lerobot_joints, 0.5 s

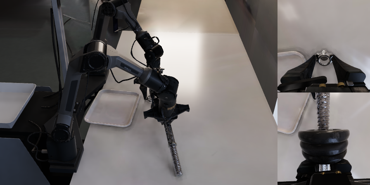R joints 10 109 -70 35 57 -115, 342 -140 82, 0 44 -90, 97 21 10, 22. L joints -34 112 -63 -4 47 -106, 276 115 15, -2 2 -100, 97 -24 -3, 51. Camera 327 -1155 841, -7 84 -53, 100 8 0
{"right_j1.pos": 9.8, "right_j2.pos": 109.4, "right_j3.pos": -69.7, "right_j4.pos": 35.2, "right_j5.pos": 56.7, "right_j6.pos": -114.7, "right_grip.pos": 22, "left_j1.pos": -34.3, "left_j2.pos": 112.2, "left_j3.pos": -63.1, "left_j4.pos": -4.0, "left_j5.pos": 46.5, "left_j6.pos": -106.3, "left_grip.pos": 51}

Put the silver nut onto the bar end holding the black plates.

{"right_j1.pos": 9.6, "right_j2.pos": 108.7, "right_j3.pos": -70.1, "right_j4.pos": 36.8, "right_j5.pos": 58.0, "right_j6.pos": -114.9, "right_grip.pos": 0, "left_j1.pos": -37.1, "left_j2.pos": 104.9, "left_j3.pos": -60.8, "left_j4.pos": 1.3, "left_j5.pos": 46.3, "left_j6.pos": -107.5, "left_grip.pos": 30}
